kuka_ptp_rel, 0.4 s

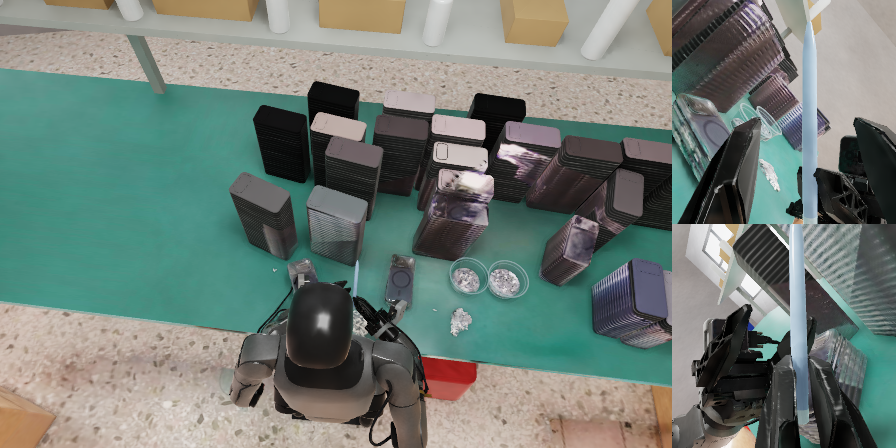R joints 35 -16 2 -37 53 19 42, 181 -64 149, 69 72 10, 57 -45 -69, 8. L joints 11 19 -19 -33 -63 24 -23, 207 -30 168, 53 -81 24, -63 -19 76, 51. Camera -180 -28 1171, 50 3 -87, 7 -100 1

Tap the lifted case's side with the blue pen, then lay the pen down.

R: PTP_REL {A1 -0.01, A2 0.08, A3 -0.19, A4 0.02, A5 0.04, A6 0.16, A7 0.14}
R: GRIP(0.0)
L: PTP_REL {A1 0.12, A2 0.00, A3 -0.01, A4 -0.10, A5 -0.08, A6 -0.05, A7 0.07}
L: GRIP(50.0)
